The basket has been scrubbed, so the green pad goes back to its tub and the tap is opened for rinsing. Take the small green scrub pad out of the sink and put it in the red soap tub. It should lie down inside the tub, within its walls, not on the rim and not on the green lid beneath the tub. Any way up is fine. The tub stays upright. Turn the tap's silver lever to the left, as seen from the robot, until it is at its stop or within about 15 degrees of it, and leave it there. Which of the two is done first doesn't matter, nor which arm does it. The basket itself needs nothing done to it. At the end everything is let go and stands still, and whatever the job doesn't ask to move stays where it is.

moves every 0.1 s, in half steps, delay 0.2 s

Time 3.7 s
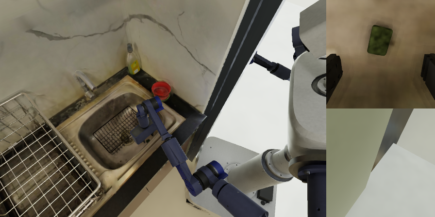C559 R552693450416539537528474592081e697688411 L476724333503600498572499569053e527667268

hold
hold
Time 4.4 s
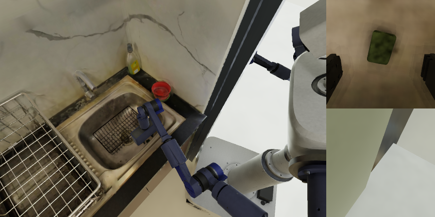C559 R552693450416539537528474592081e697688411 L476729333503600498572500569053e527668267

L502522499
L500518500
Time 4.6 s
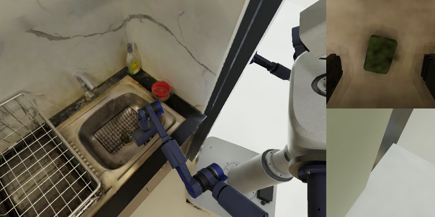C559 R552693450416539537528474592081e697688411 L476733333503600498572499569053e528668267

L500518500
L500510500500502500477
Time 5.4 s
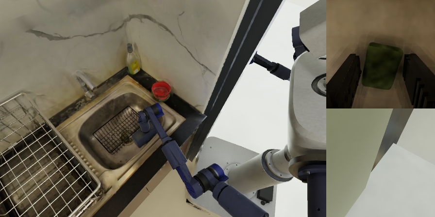C559 R552693450416539537528474592081e697688411 L476737333503600498573499569027e528669267

L499500498500500500493
L501500502500500500495
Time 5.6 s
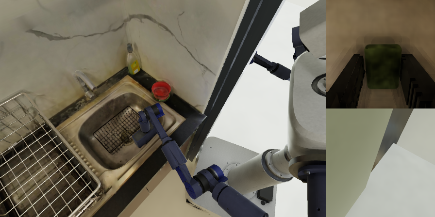C559 R552693450416539537528474592081e697688411 L476737333503600497573500568022e528669266

L500500500500500500495
hold
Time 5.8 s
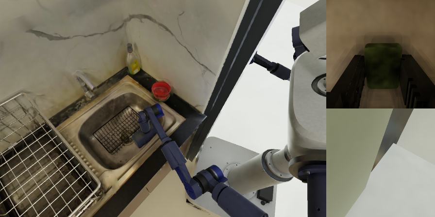C559 R552693450416539537528474592081e697688411 L476737333503600497573500569021e527669266

L500500500500500500506
hold
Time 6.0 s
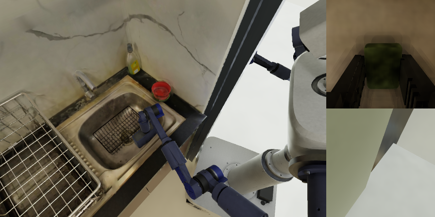C559 R552693450416539537528474592081e697688411 L476737333503600497573500568021e527669266

hold
L499478503
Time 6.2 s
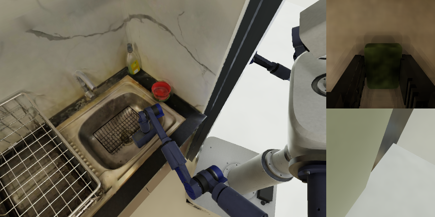C559 R552693450416539537528474592081e697688411 L476737333503600497573500568021e527669266

L498456505
L498420510501502502500
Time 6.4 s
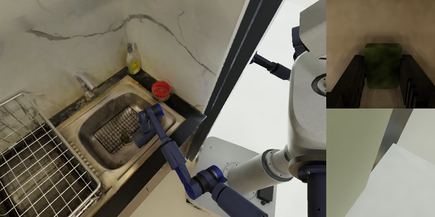C559 R552693450416539537528474592081e697688411 L476737333503600497573500568021e527669266

L497394514
L501378528508510503500
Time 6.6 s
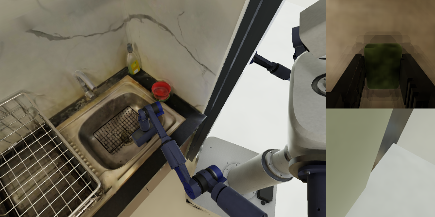C559 R552693450416539537528474592081e697688411 L476731333502600497573500568021e526668266

L507372541513518505500
L517376554517524508500
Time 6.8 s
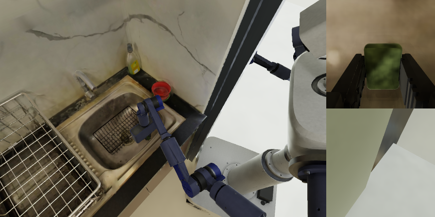C559 R552693450416539537528474592081e697688411 L475719335502600498574500567021e524665268

L523378562519528509500
L528386573520532511500
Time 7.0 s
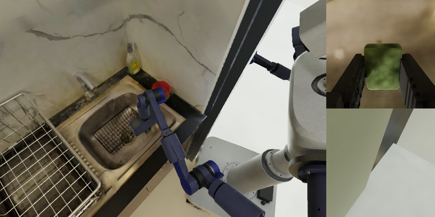C559 R552693450416539537528474592081e697688411 L477706340499600504579498562021e523662270

L531392580522534510500
L537416599525536511500e492462526
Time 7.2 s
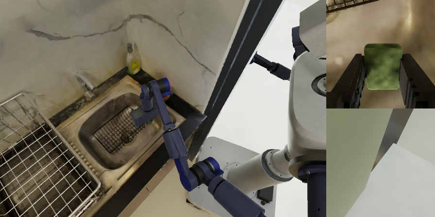C559 R552693450416539537528474592081e697688411 L479694347497599511585497552021e523659272

L540438616525538513500e493462525
L536470613523534512500
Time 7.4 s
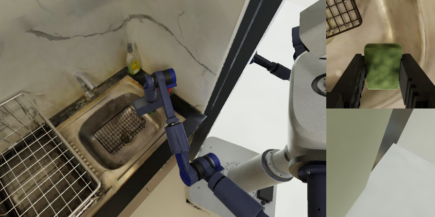C559 R552693450416539537528474592081e697688411 L483683356495598520591496540021e522656275

L534494607521530508500
L528502579516524506500
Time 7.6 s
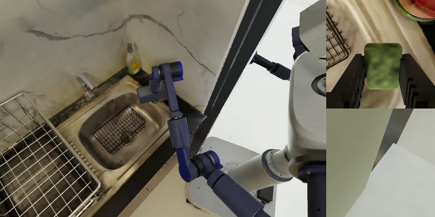C559 R552693450416539537528474592081e697688411 L487677368494595530596498527021e522652278

L519500553511516504500
L507500525505506502500e490490498
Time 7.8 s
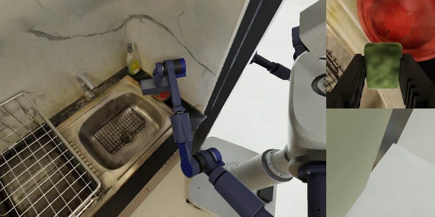C559 R552693450416539537528474592081e697688411 L490678379495593537599499517021e524650280

L503500507e487494495
hold
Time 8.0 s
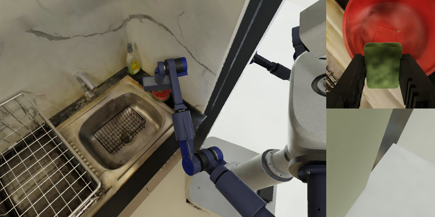C559 R552693450416539537528474592081e697688411 L492678383496592540599500512021e524650281

hold
hold
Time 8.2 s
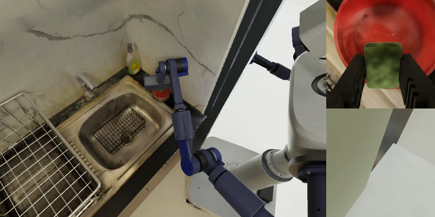C559 R552693450416539537528474592081e697688411 L493678384496591540599499511021e523649281

L504520509
L508540518
L508550523
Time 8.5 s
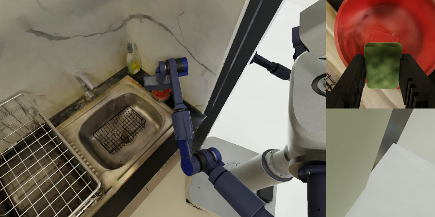C559 R552693450416539537528474592081e697688411 L493678384496591541599499511021e523649281

L507552525
L504542520e496494500
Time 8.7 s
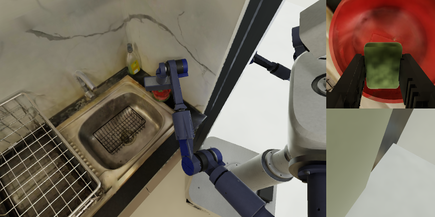C559 R552693450416539537528474592081e697688411 L493682386496591541599499512021e524650281

L502534514e490490498
L496526511
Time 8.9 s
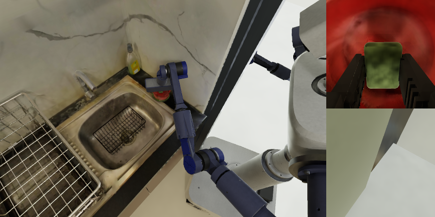C559 R552693450416539537528474592081e697688411 L494688389496591541599500512021e526650282

L498518510
L500510504
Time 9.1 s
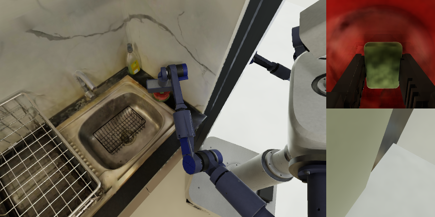C559 R552693450416539537528474592081e697688411 L494691390496591541599499511021e525650282

L501504502
L501502502500500500515e487492495
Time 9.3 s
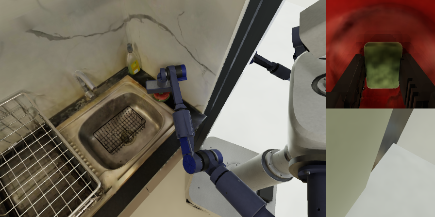C559 R552693450416539537528474592081e697688411 L493693391496591541599499512021e525649282

L500500500500500500515e487492495
L497500497498500501508
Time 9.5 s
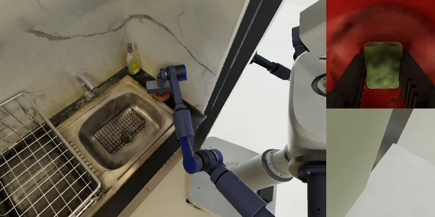C559 R552693450416539537528474592081e697688411 L494693391496591541599499512024e525649282

hold
hold
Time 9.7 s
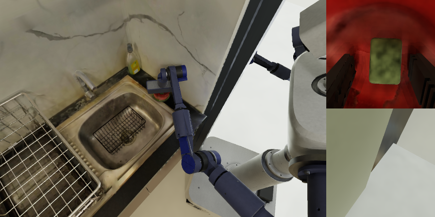C559 R552693450416539537528474592081e697688411 L494694391496591540599499511035e524648282

hold
hold
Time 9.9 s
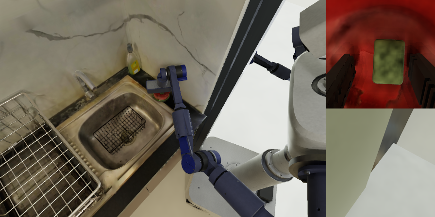C559 R552693450416539537528474592081e697688411 L494693391496591541599500512035e524648282

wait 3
L502476490
L502452479
L491422465508496503500
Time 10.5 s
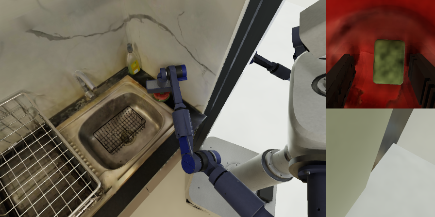C559 R552693450416539537528474592081e697688411 L494693391496591540599500511035e523648281

L479404452514490507500
L451436454523482512465
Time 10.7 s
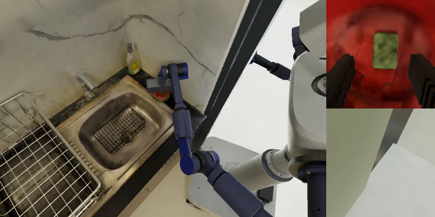C559 R552693450416539537528474592081e697688411 L494686389495591541599500512035e522649280

L432470464528476514465e478556429
L419494466531472517478e490566422
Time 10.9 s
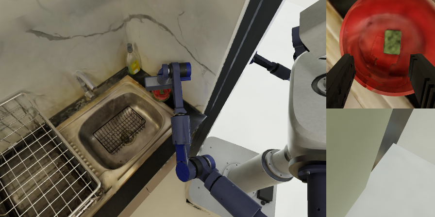C559 R552693450416539537528474592081e697688411 L491676384490588547599503516029e518652275

L411502467534472518495
L409508466536472517500
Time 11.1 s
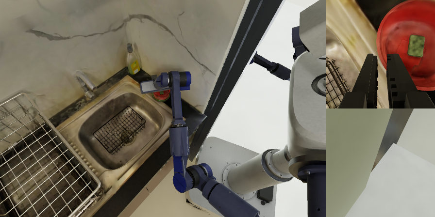C559 R552693450416539537528474592081e697688411 L483673380480581555596505527003e517658267

L407508467536470517500
L407508467536470517500
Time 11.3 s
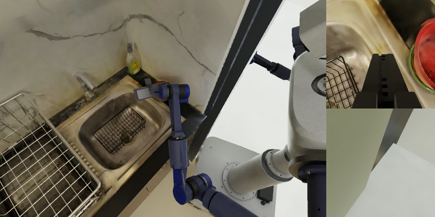C559 R552693450416539537528474592081e697688411 L473673377469571563592508538000e517665259

L409506466536470517500
L411508467534470518500
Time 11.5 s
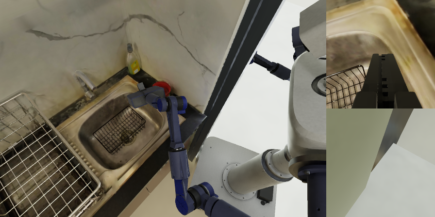C559 R552693450416539537528474592081e697688411 L463673374457560567587507549000e520671253

L415506472534470518500
L412508484529476516500
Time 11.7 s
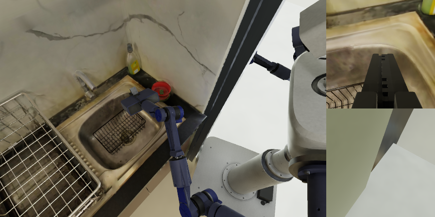C559 R552693450416539537528474592081e697688411 L453673371446547569580505559000e524677248

L410510494523482514500
L407506512513492510500
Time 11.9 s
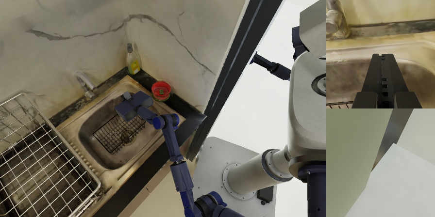C559 R552693450416539537528474592081e697688411 L443674368435535568573502568000e528680246

L405508528504500505500
L426498526
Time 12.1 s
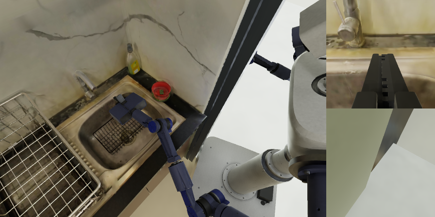C559 R552693450416539537528474592081e697688411 L434675368430527566569500572000e529680248

L453496518502500504500e485474531
L480498509e500490520
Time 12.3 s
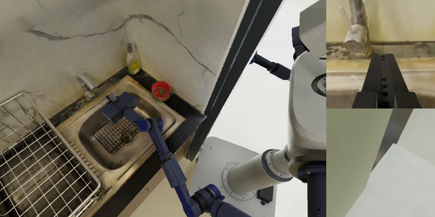C559 R552693450416539537528474592081e697688411 L424676370430526567569501572000e525676251

L495500504
hold
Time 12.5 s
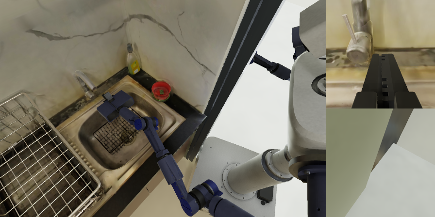C559 R552693450416539537528474592081e697688411 L420676372430525567569500572000e524674254

hold
hold
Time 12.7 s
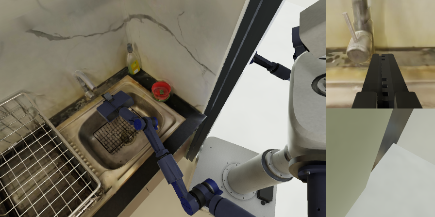C559 R552693450416539537528474592081e697688411 L420676372430525567569500572000e524674254

hold
L482500510
L463500521
L448494531
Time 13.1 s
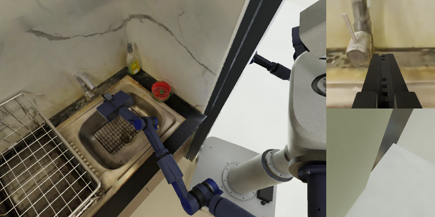C559 R552693450416539537528474592081e697688411 L420676372430525567569500572000e523673255

L442494536
L449492533
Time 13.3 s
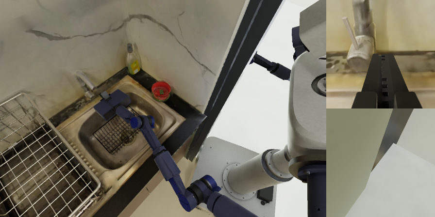C559 R552693450416539537528474592081e697688411 L415677375430525567569500572000e521669258

L459492527
L466492517502500499500
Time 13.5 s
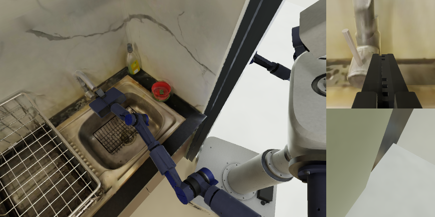C559 R552693450416539537528474592081e697688411 L409677378430525567569500573000e518663263

L467492510
L472496495505498496500
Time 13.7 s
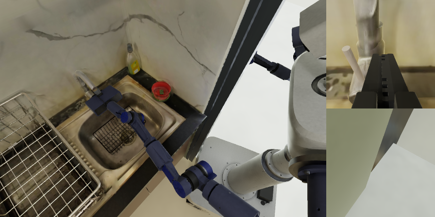C559 R552693450416539537528474592081e697688411 L405676380430524567569500573000e516658267

L475498483507498495500
L477506477509496492500
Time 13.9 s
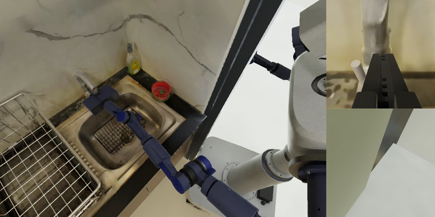C559 R552693450416539537528474592081e697688411 L401676381430524567569498573000e515654270

L477510477510496489500
L480516478509496490500
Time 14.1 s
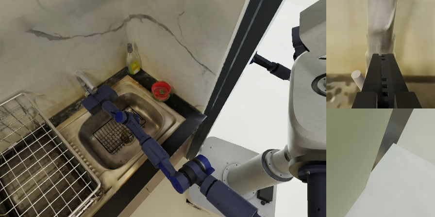C559 R552693450416539537528474592081e697688411 L400675380430524567568494573000e514653269

L480522480509496492500
L485526485509498492500
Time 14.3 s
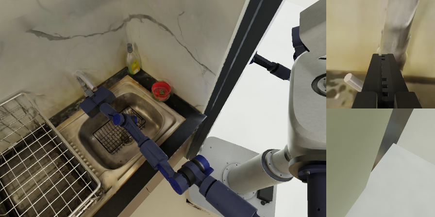C559 R552693450416539537528474592081e697688411 L397677377430524567567489573000e513653269

L489528490509498490500
L492522492509496492500
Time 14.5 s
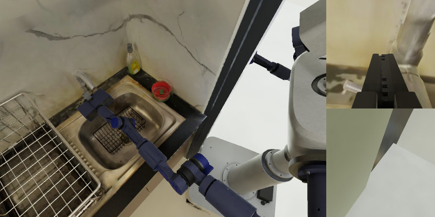C559 R552693450416539537528474592081e697688411 L395679375430524567565484574000e513653269

L496520495508496494500
L500512500505498496500
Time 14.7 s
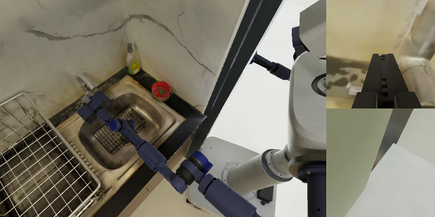C559 R552693450416539537528474592081e697688411 L394682373430524567564479574000e512653270

hold
hold
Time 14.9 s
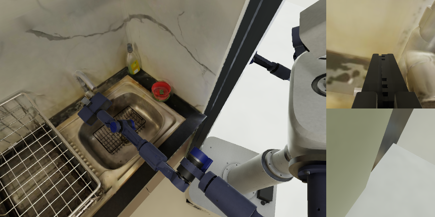C559 R552693450416539537528474592081e697688411 L393684373429524567562476575000e513653271

hold
L509492492
